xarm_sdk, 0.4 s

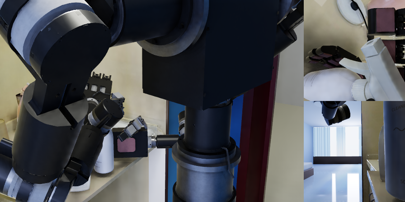R 473 -57 118, 14 65 75, 24 71 -66, 100, tips -33 87 166, 24 194 215, 20 221 190, 20 239 159. L 513 -51 223, -6 -90 -42, -100 7 0, 13, tips -20 -100 154, -27 -128 146, -38 -130 108, -40 -146 81. Base. Camera -516 817 757, 64 -69 -34, -73 -68 0
right.set_servo_cartesian([473.0, -57.4, 118.1, -41.4, -3.1, -16.1])
right.set_gripper_position(729)
right.move_thumb(-33.3, 86.6, 165.8)
right.move_index(24.3, 194.3, 214.6)
right.move_middle(20.1, 220.6, 190.5)
right.move_ring(19.7, 238.7, 159.1)
left.set_servo_cartesian([512.6, -51.3, 222.8, 179.9, -65.1, -94.0])
left.set_gripper_position(91)
left.move_thumb(-20.2, -99.6, 154.1)
left.move_index(-27.2, -128.2, 145.9)
left.move_middle(-38.4, -130.0, 108.1)
left.move_ring(-39.7, -146.0, 81.4)
base.move(0.0, 0.0, 0.0)

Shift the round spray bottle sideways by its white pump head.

right.set_servo_cartesian([475.3, -54.8, 116.1, -41.1, -3.0, -13.8])
right.set_gripper_position(726)
right.move_thumb(-34.2, 86.6, 165.2)
right.move_index(24.3, 194.4, 214.6)
right.move_ring(20.4, 239.1, 159.3)
left.set_servo_cartesian([517.7, -64.9, 222.5, 179.8, -65.1, -93.8])
left.set_gripper_position(80)
left.move_index(-27.9, -128.5, 146.2)
left.move_middle(-39.0, -129.4, 107.7)
left.move_ring(-39.7, -146.0, 81.3)
base.move(-0.1, -0.1, 0.0)
